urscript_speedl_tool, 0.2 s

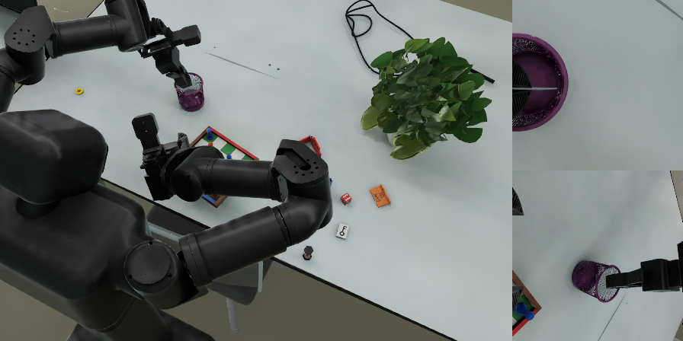R -225 1034 703, -9 60 80, 96 -16 23, 61. L -210 1136 989, 34 94 2, 7 0 -100, 1. Camera 1236, 0 86 51, 100 0 0

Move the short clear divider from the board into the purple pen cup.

speedl(in_tool([0.000, 0.000, 0.000, 0.00, 0.00, 0.00]), a=5) # right
rq_move(89) # right
speedl(in_tool([-0.011, -0.003, 0.025, 0.00, 0.00, 0.00]), a=5) # left
rq_move(255) # left
